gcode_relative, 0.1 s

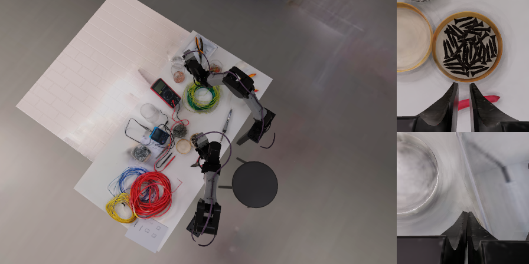R 570 -404 21, 79 -46 -40, -42 -89 20, 0. L 221 -1 67, 68 -31 -66, -43 -90 -2, 11. Camera 146 136 1351, 10 -15 -98, -83 -56 0

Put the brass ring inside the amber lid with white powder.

T1 G91 G1 X-0.6 Y1.5 Z0.0 A0.9 B0.1 C-0.2 S0.0
T2 G91 G1 X0.0 Y0.0 Z0.0 A0.0 B0.0 C0.0 S10.0
